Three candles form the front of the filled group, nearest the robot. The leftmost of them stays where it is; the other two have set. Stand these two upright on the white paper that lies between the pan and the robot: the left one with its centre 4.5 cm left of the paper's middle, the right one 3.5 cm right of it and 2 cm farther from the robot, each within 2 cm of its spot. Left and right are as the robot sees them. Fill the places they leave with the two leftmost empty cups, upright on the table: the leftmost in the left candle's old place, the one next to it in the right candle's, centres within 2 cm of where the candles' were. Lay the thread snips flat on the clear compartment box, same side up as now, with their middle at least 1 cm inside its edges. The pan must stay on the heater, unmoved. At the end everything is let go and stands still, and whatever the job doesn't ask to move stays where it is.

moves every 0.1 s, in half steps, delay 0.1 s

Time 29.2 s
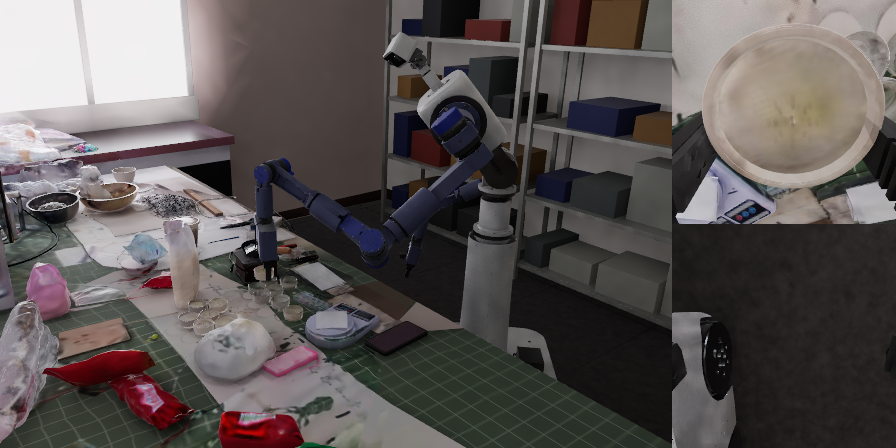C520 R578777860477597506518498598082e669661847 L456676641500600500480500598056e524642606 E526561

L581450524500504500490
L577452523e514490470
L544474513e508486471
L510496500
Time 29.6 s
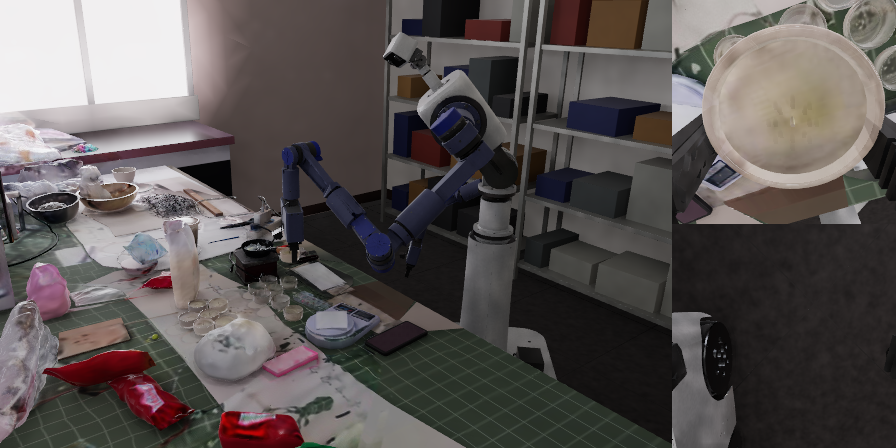C520 R578777860477597506518498598082e669661847 L471667645501600500481500598056e528644604 E526561

hold
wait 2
L516552546498500500490e512526523
L565656655494498499490e542578576
L630710742498502500490e575612615
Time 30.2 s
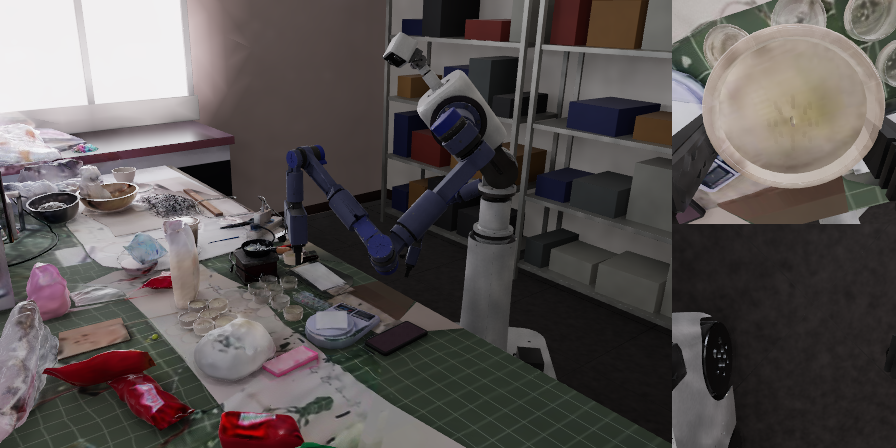C520 R577777860477597506517498598082e669661847 L476682659500600497479503598056e531649608 E526561

L594622651502506498490e553568572
L568564589504504499490e539536540
L536534554e524520525
L517512518
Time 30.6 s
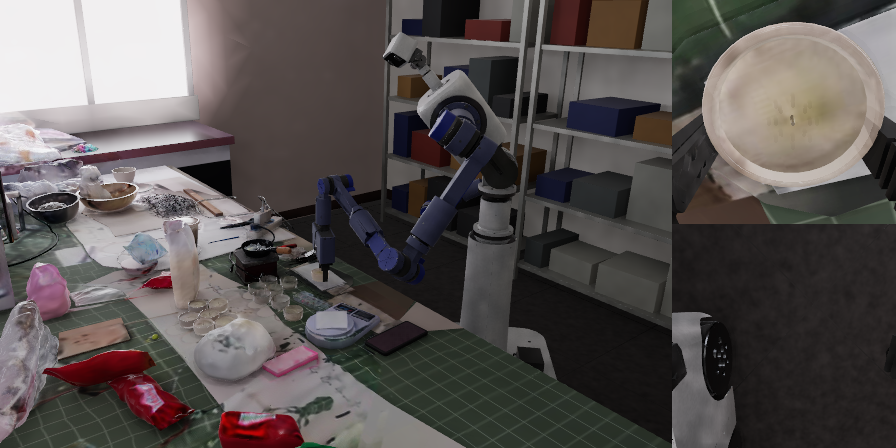C520 R578777860477597506518498598082e669661847 L493702687500600500482500598056e540661621 E526561

hold
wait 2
L500504500
L500508500
L500510500
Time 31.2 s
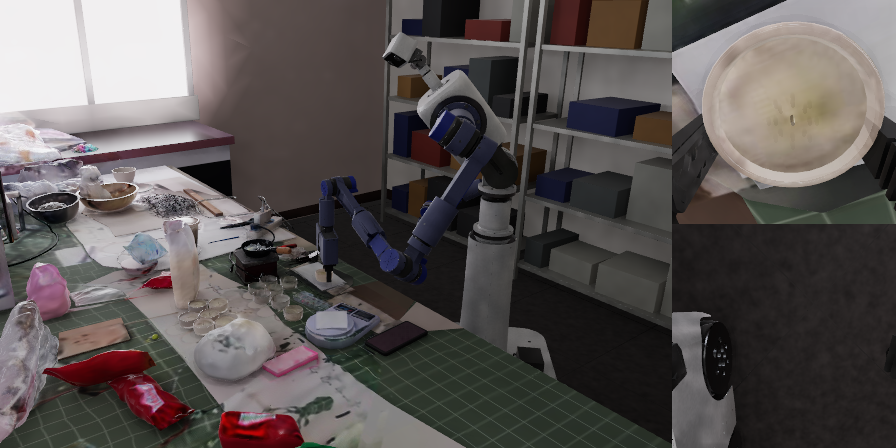C520 R578777860477597506518498598082e669661847 L493702686500600499482501598056e541662622 E526561

L500508500
L500504500500500500514
L500502500500500500512
L500500500500500500505
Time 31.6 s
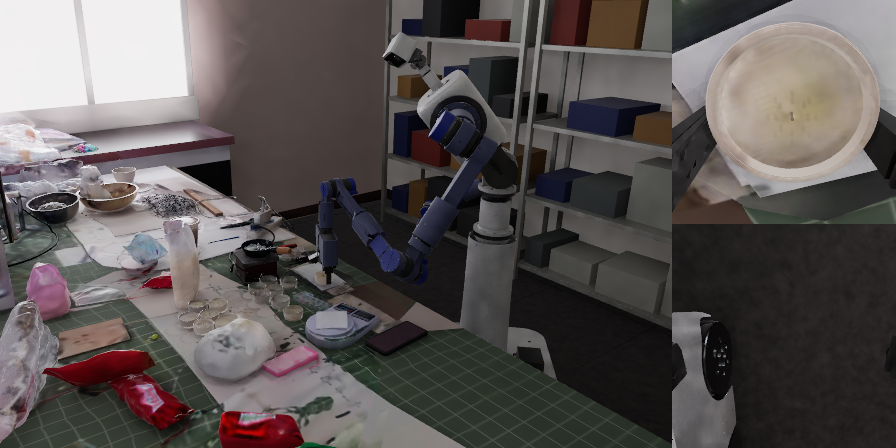C520 R578777860477597506518498598082e669661847 L492703686500600500482500598068e541662622 E526561

hold
hold
hold
L500474500
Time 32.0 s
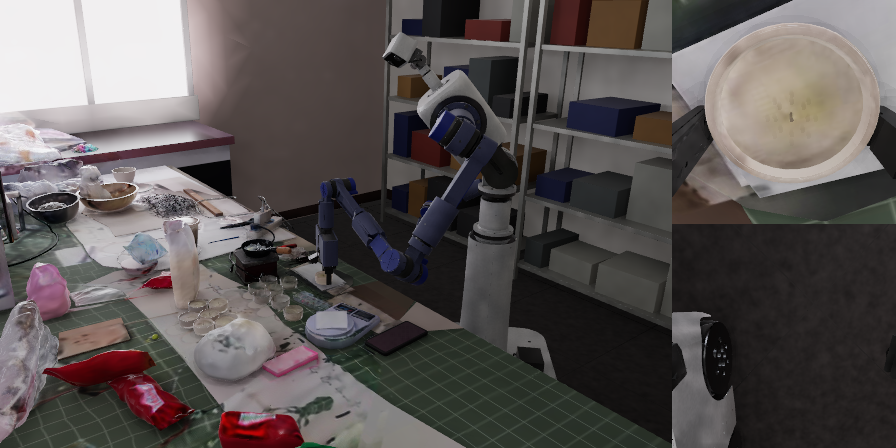C520 R578777860477597506518498598082e669661847 L492703686500600500482500598067e540661622 E526561

L500448500
L481440482502492500500
L464440465502484500500
L450444454500480500500
